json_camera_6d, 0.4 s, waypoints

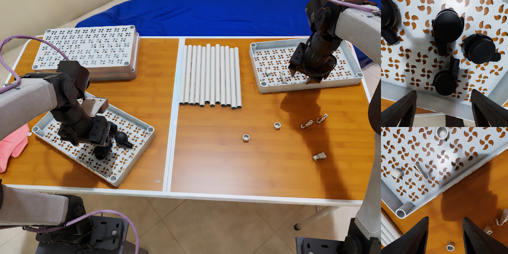R 316 -143 766, 3 34 94, 84 50 -21, 38. L -258 36 721, 4 46 89, 99 12 -11, 60. Camera 704, -5 -50 -87
{"right": {"position": [0.316, -0.143, 0.766], "rotation": [0.540, -0.797, 0.270, 0.841, 0.499, -0.209], "gripper": 0.038}, "left": {"position": [-0.258, 0.036, 0.721], "rotation": [0.162, -0.881, 0.444, 0.986, 0.124, -0.113], "gripper": 0.060}}

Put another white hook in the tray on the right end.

{"right": {"position": [0.340, -0.116, 0.754], "rotation": [0.700, -0.662, 0.267, 0.712, 0.624, -0.321], "gripper": 0.038}, "left": {"position": [-0.274, -0.004, 0.668], "rotation": [0.162, -0.908, 0.386, 0.986, 0.132, -0.103], "gripper": 0.065}}
